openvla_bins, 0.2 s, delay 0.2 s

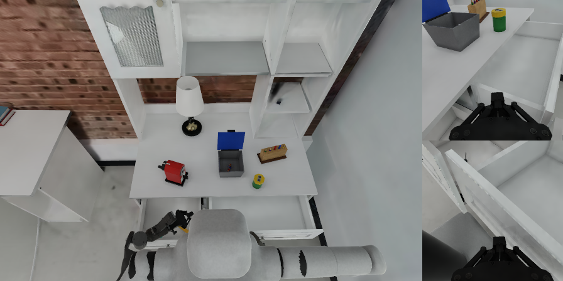R 142 509 1176, -64 -10 76, 63 -64 45, 0. L -93 355 1129, 82 -30 49, 51 76 -40, 0. Camera 1195, 1 -57 -82

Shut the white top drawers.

125 117 137 128 134 136 0 119 150 131 121 123 127 0
